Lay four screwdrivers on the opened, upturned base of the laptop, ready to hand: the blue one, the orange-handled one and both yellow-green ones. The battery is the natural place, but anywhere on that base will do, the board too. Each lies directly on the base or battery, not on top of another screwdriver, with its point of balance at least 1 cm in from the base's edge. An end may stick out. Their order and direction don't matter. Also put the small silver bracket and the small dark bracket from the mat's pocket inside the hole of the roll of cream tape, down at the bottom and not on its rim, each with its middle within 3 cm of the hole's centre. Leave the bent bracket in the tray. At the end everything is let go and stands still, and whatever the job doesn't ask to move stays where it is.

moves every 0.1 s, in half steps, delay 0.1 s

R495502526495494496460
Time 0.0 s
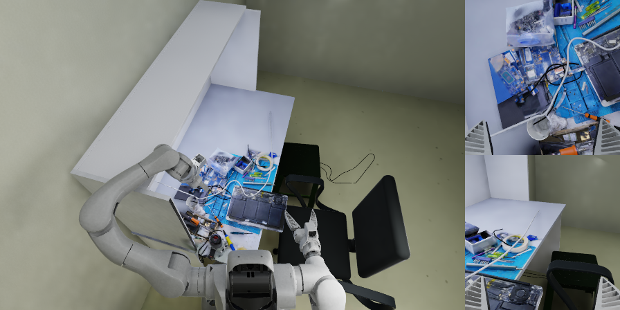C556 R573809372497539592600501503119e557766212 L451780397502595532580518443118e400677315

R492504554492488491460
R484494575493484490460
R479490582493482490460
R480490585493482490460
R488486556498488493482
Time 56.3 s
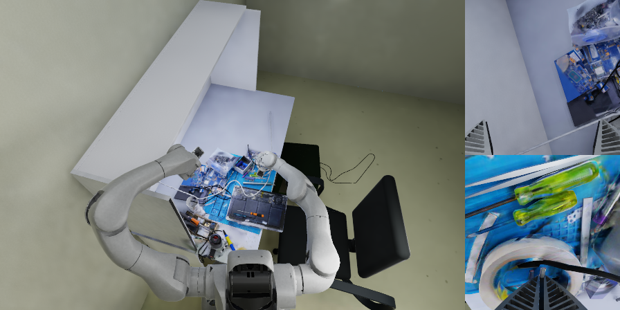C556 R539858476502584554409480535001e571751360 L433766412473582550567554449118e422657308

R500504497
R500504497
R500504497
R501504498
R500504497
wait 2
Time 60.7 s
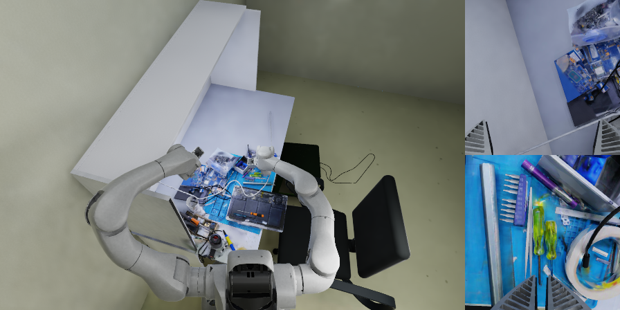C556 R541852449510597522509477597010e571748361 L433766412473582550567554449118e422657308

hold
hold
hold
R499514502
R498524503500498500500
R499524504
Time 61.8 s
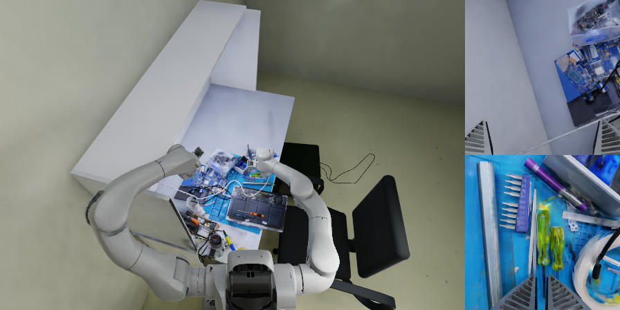C556 R540858449508597521509478597010e568753360 L433766412473582550567554449118e422657308

R507508508
R508510509
R507510508
R507506508
R505502506
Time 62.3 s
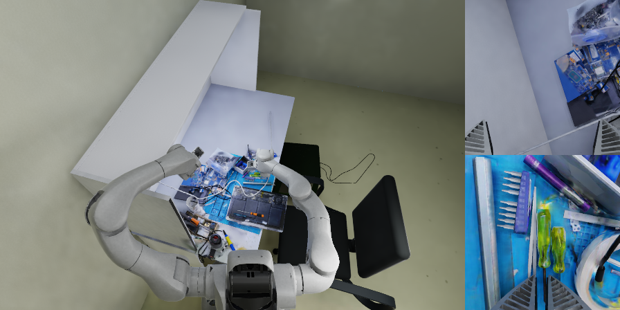C556 R540860450508597521509478597010e566754359 L433766412473582550567554449118e422657308

R505500506
R506500505
R506500505
R505500504
R505500504
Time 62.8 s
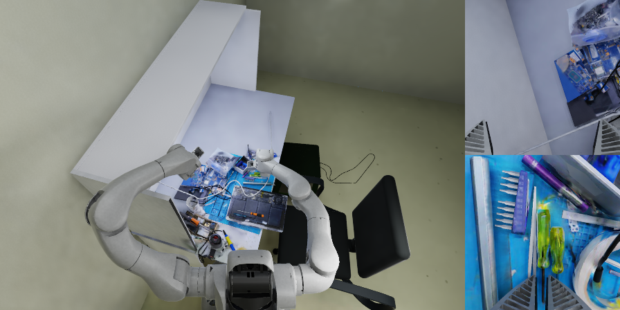C556 R540860450509597522509478597010e566755359 L433766412473582550567554449118e422657308

R503500502
hold
hold
hold
R500500500500498500490
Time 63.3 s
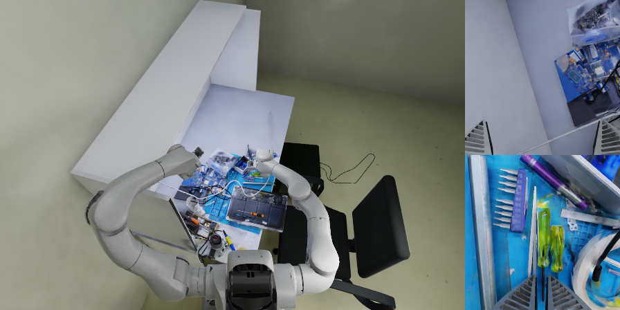C556 R540860451509597522509477597010e566755359 L433766412473582550567554449118e422657308

R500500500500498500490
hold
hold
hold
R500482500
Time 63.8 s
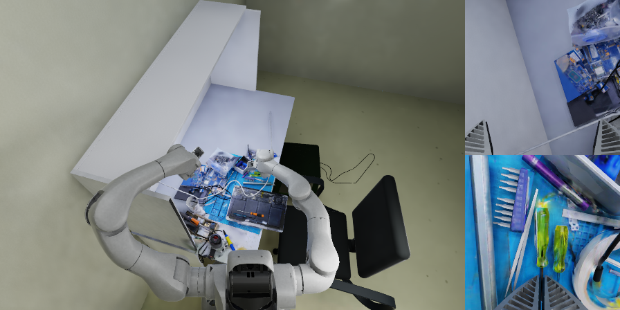C556 R540860450509597522508477597002e567754359 L433766412473582550567554449118e422657308

R500466500
R492438497
R482420491
R472408487
R468404486
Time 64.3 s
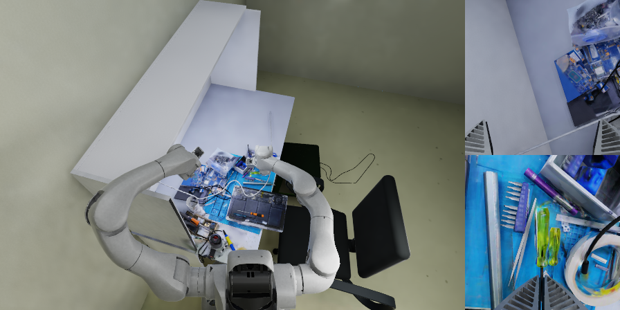C556 R538849449510597522507477597002e570748361 L433766412473582550567554449118e422657308

R478438493
R488472499
R495494496
R495496494
R495496494
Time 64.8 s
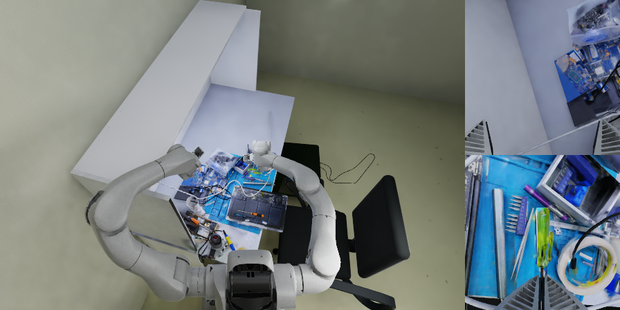C556 R535839448510597523507477597002e571741363 L433766412473582550567554449118e422657308

R495496496
R497498498
hold
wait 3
R490500473500502500499
R482500447500506500499
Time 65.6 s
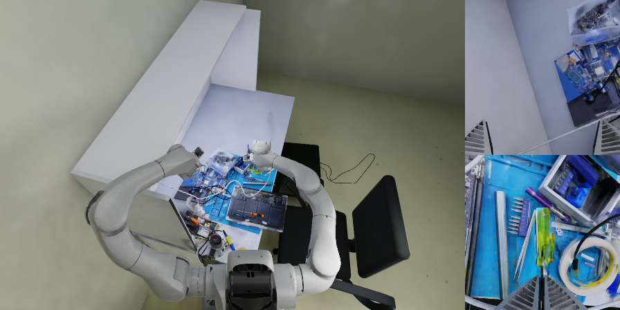C556 R534839447509597522508477597002e572741363 L433766412473582550567554449118e422657308

R479500435500506500499
R483500432501506498499
R483502435501506498499
R483508432498506499499
R481508429498506499499
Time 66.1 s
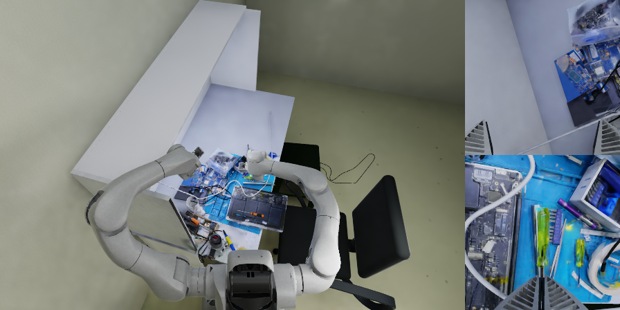C556 R528838431510597522513477596002e576740362 L433766412473582550567554449118e422657308

R482508430
R484508431498504499499
R483496442504506498499
R480490450504506498499
R482494444504504498499e486464505
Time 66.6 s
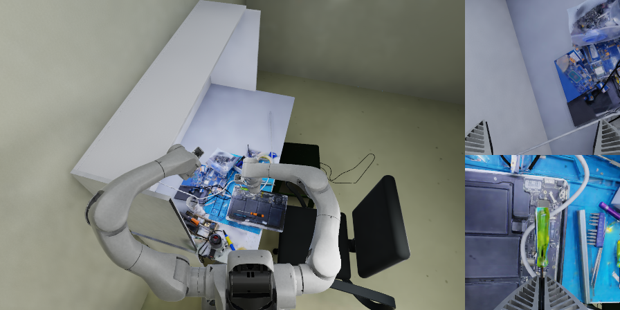C556 R523840413511598519519479596002e575736363 L433766412473582550567554449118e422657308

R480498443504504498499
R478500449503504500499
R483528455501504498499e489496502
R487548463501504498499e486494502
R485544479503504500499
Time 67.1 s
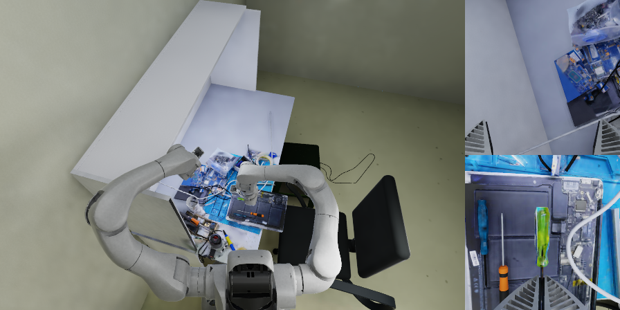C556 R519843398513597519523478595002e573733363 L433766412473582550567554449118e422657308

R488532486
R497532490
R501534496e492484501
R501532498e489476502
R491514508503500502499
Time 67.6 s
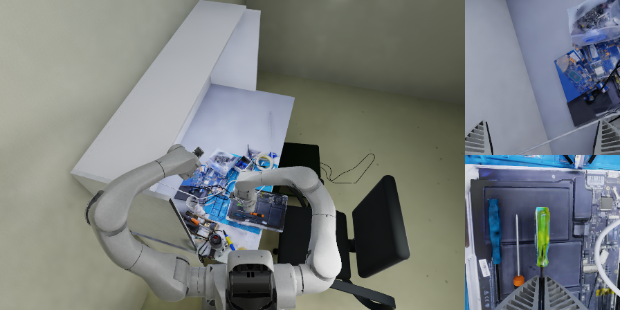C556 R518851395514597519524478595002e570733364 L433766412473582550567554449118e422657308

R496512505
R502516501
R503518500e489486502
R503518502e487484500
R495510506
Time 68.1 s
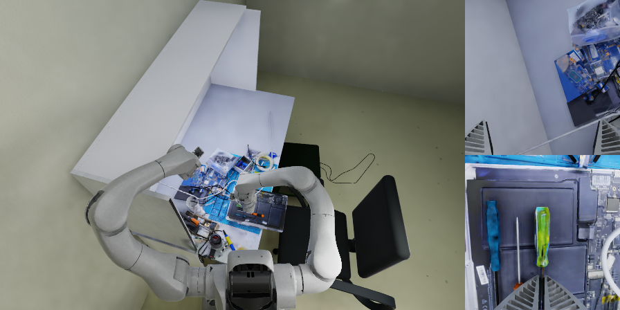C556 R517855395513597519525478594002e569731364 L433766412473582550567554449118e422657308

R498508503
R500506503
R502506501
R503506500
R503506500
R503506500
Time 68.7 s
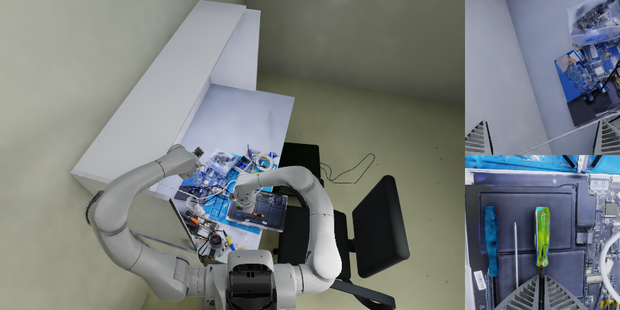C556 R516855395513597520525477594002e568730364 L433766412473582550567554449118e422657308

R502504501
hold
hold
hold
R502500501500502500514
R502500501500502500510
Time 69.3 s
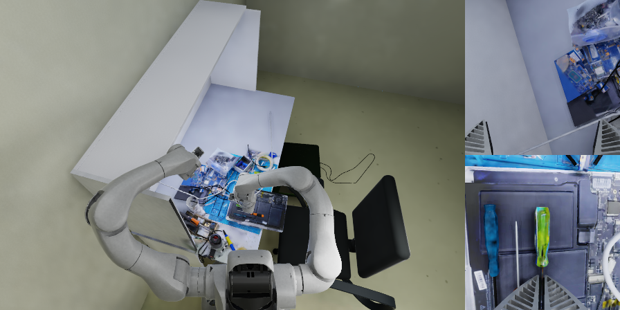C556 R517856395513597520525478594003e568730364 L433766412473582550567554449118e422657308

R500500500500500500508
hold
hold
hold
R500472500
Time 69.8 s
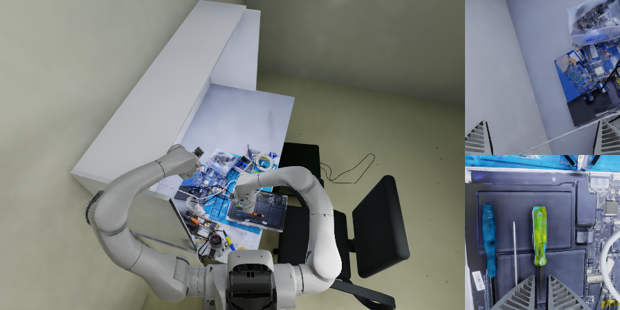C556 R517856396513597520525477594011e568729364 L433766412473582550567554449118e422657308

R500442503
R508414526501496498500
R517404545504492498500
R526434566505492496500e508442496
R528470573504492498500e502462497
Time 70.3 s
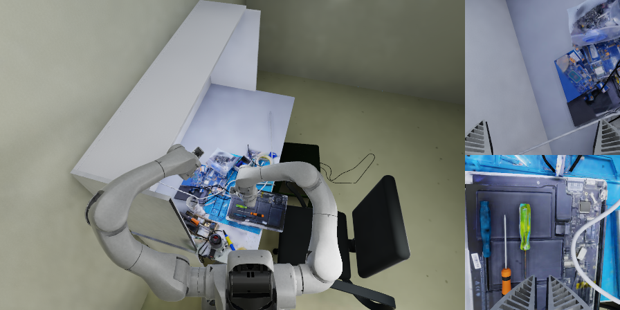C556 R519842400513597520522477595011e570721364 L433766412473582550567554449118e422657308

R524486575504492498500
R521490573503494500500
R525492573503494500500
R526494572503494500500
R525492571503494500500
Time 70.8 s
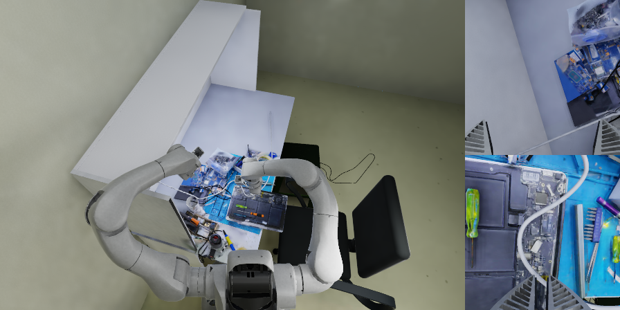C556 R526840417513597522515476596011e570717363 L433766412473582550567554449118e422657308

R522492574503494500500
R524492572502494497500
R524494572502494497500
R522496571503492500500
R522498568503492500500
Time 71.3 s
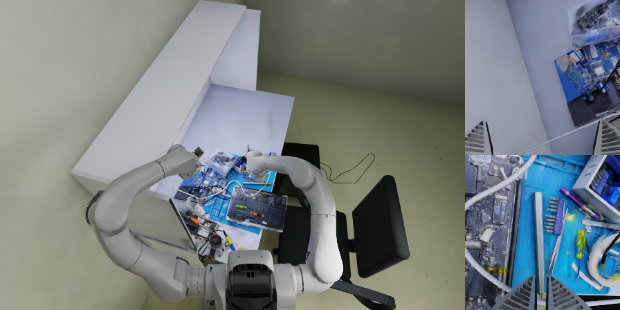C556 R533839434514596525510474596011e569718363 L433766412473582550567554449118e422657308

R522514564501494498500
R518528556501494498500
R515534544501494498500e496552502
R510526530e499542502
R506528515
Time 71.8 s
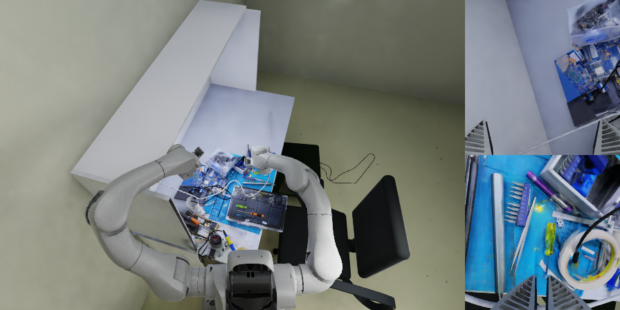C556 R539843448514595527504472596011e568726364 L433766412473582550567554449118e422657308

R505526514500498500500
R506524509
R504518508
R504514505
R504514505
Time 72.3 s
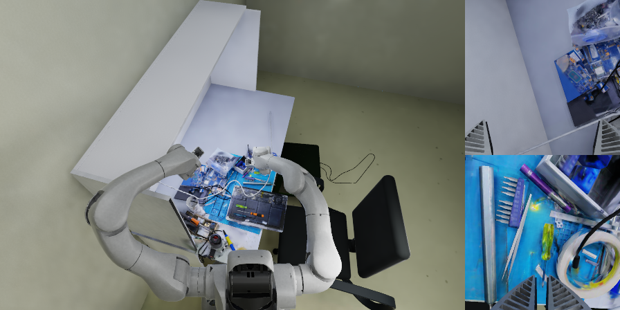C556 R539849451513595527503472596011e566732364 L433766412473582550567554449118e422657308

R504512505
R505512506
R505510506
R504508505
R502504501
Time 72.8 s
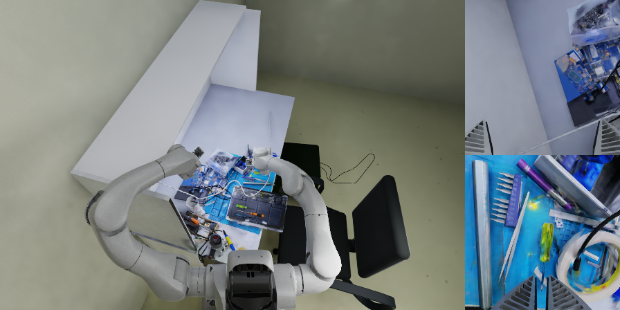C556 R540851452513595527503472596011e565736363 L433766412473582550567554449118e422657308

hold
hold
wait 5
R505512506500506500500
R507522510500512500500
R505526506500512500500
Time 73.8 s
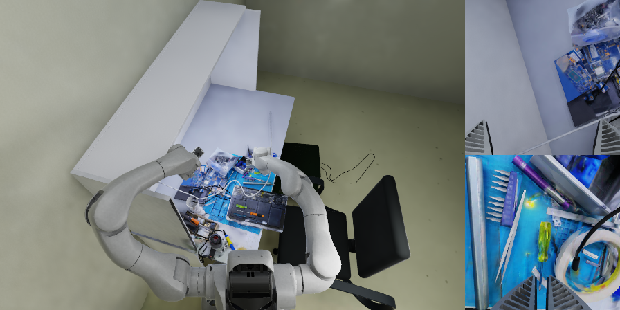C556 R541853453514595527506472596011e564738363 L433766412473582550567554449118e422657308

R500524503500506500500
R500522503
R499518502
R500516500
R498510499
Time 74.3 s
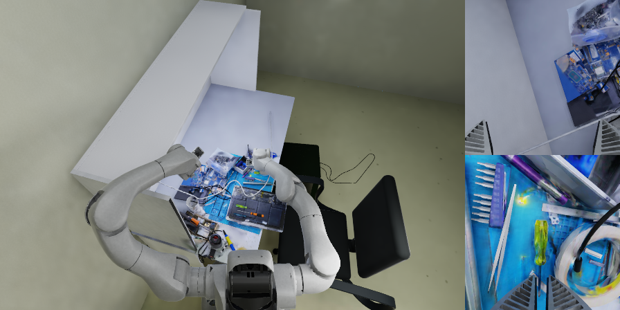C556 R542857455516595527510472595011e560746361 L433766412473582550567554449118e422657308

R498512499
R499512502
R499514502
R498510499
R497506498
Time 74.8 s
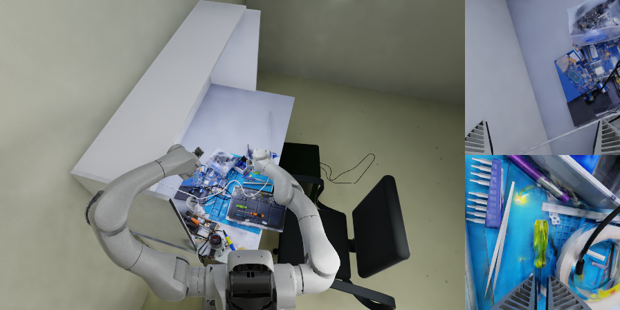C556 R542860455516595526510472595011e558750360 L433766412473582550567554449118e422657308

hold
hold
hold
hold
R500500500500500500489
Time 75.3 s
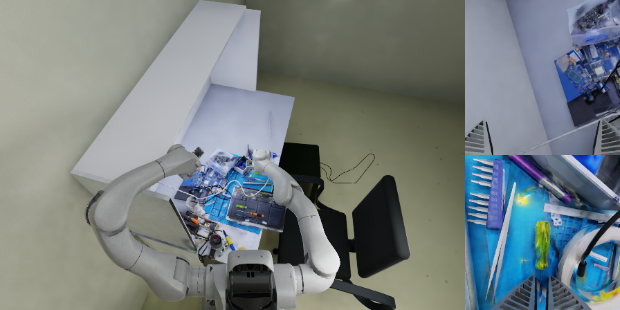C556 R542860455515595526510472596011e558750360 L433766412473582550567554449118e422657308

R500500500500500500489
hold
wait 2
R500482500
R498464499
R484434501
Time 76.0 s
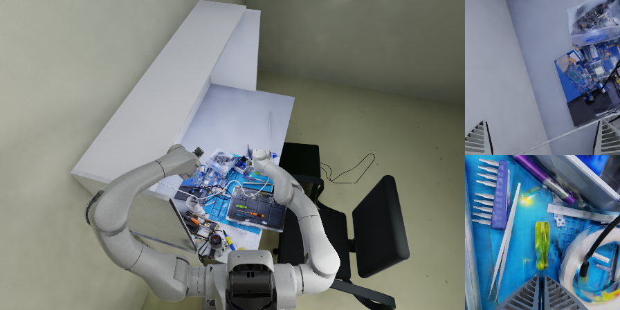C556 R542859454516595526508473596002e559748361 L433766412473582550567554449118e422657308

R467414501
R453404500
R448402496
R462438497
R483474500
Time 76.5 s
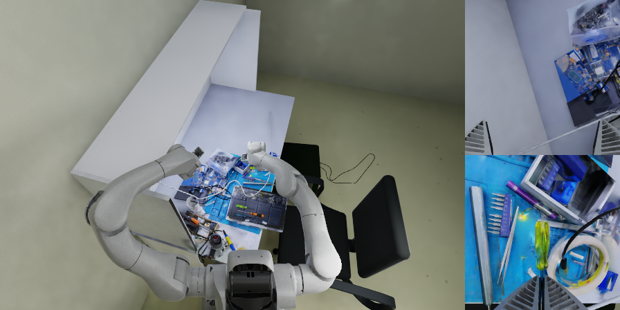C556 R535841453516595526509472596002e559734363 L433766412473582550567554449118e422657308

R494494498
R494496498
R494496498
R494496498
R496498499
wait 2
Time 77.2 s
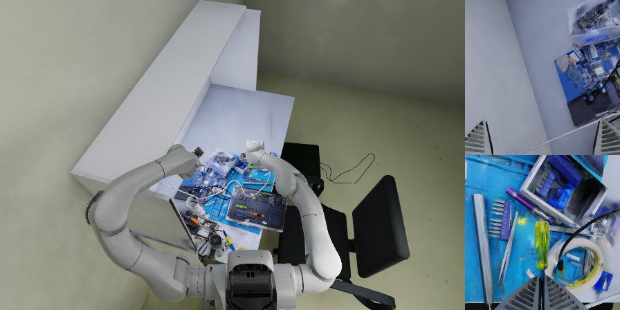C556 R533839453516595526509472596002e559731363 L433766412473582550567554449118e422657308

R489500472
R480500443500504500499
R489496452
R492494454
R486496442500504500499
R484498431
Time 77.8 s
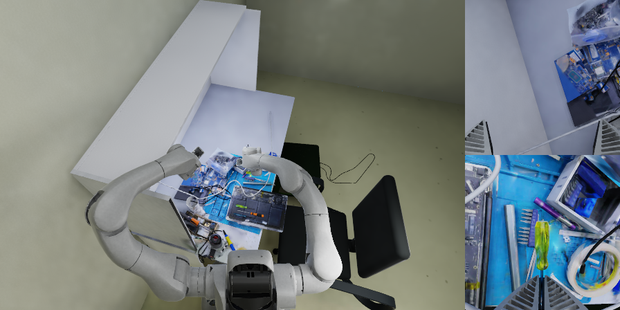C556 R528839441516595526512473595002e562725364 L433766412473582550567554449118e422657308

R492498457
R491500456501502498499e512500501
R484498444
R485506426498504499499
R493506450
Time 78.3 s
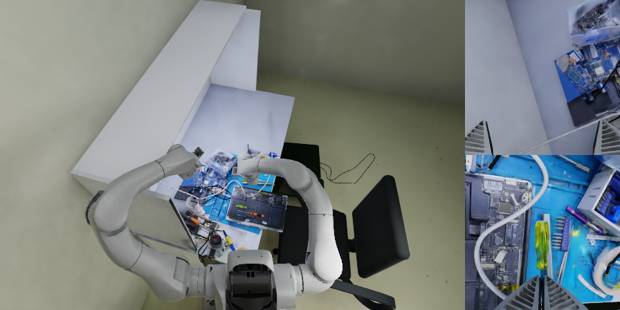C556 R523838427516595526514472595002e564722364 L433766412473582550567554449118e422657308

R493506450498504499499
R485504439e496490499
R482508427498502499499e493486500
R485500459
R488518466503502500499
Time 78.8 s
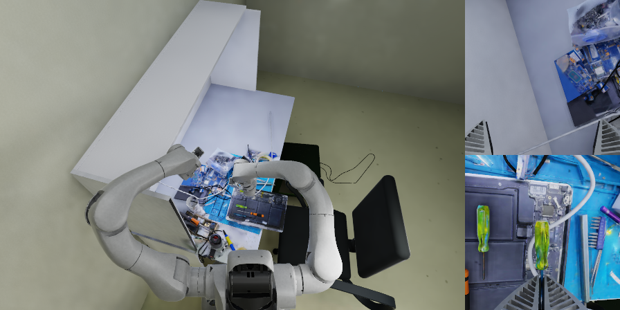C556 R519839411517596524517474595002e564722364 L433766412473582550567554449118e422657308

R489538462
R487548453498504499499e478502499
R488538466e474486498
R488526496
R495528504
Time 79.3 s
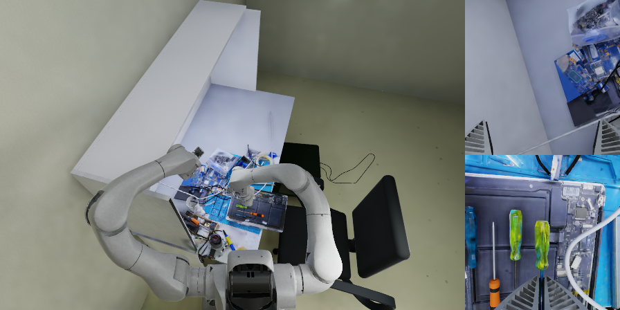C556 R516847402518596523519474595002e561723364 L433766412473582550567554449118e422657308

R500532500
R501528498e490504500
R502524501e488498499
R497516500
R499514502
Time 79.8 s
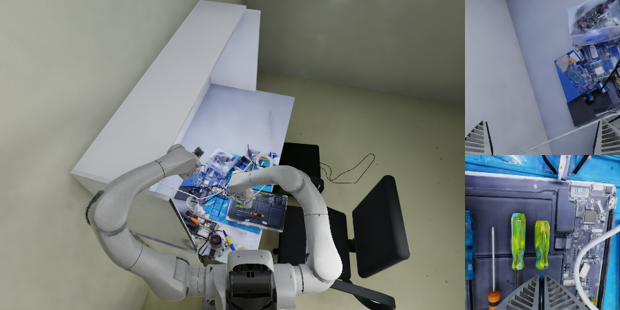C556 R516852402518596524519473594002e559724364 L433766412473582550567554449118e422657308

R502516501
R503518500
R502518501
R503512502
R502506504e496496499
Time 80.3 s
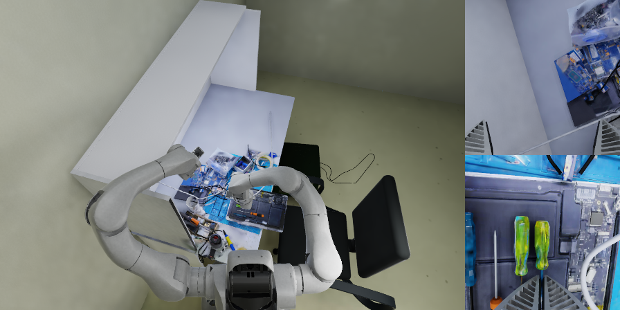C556 R515855401518596523520474594002e558726363 L433766412473582550567554449118e422657308

R504504505
hold
hold
hold
hold
hold
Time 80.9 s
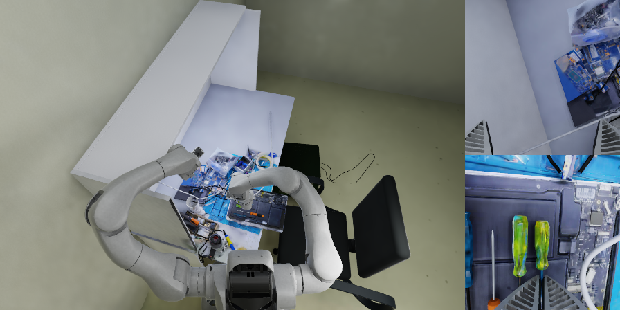C556 R516856402518595524519473594002e558725363 L433766412473582550567554449118e422657308

hold
R500500500500500500514
R500500500500500500510
R500500500500500500508
hold
hold
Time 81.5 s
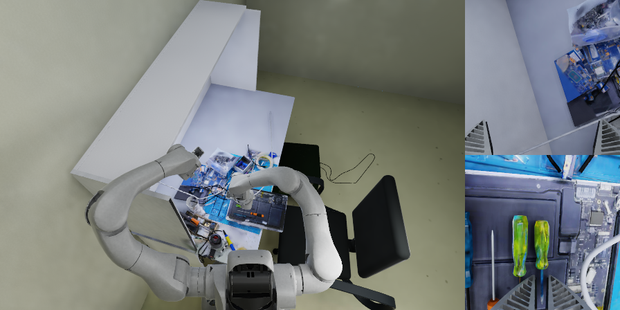C556 R516856402518595524519473594011e558725363 L433766412473582550567554449118e422657308

hold
R500476500498502503500
R498454499495502506500
R506430489490500510540
R517418480488500513540
R533422469488502513540
R541434455489502514540
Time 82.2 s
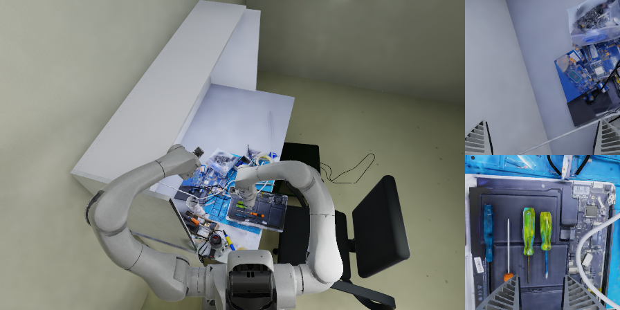C556 R518843397511598515522483596051e568715363 L433766412473582550567554449118e422657308

R543444445489500514540
R543446442489500514540
R525466469494500508532
R511486496500502503518
R502498504503500500506
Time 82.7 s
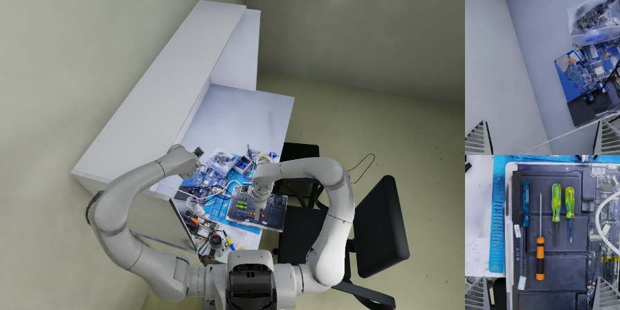C556 R526832385502600506524494597116e586705358 L433766412473582550567554449118e422657308

R500498503
hold
hold
hold
hold
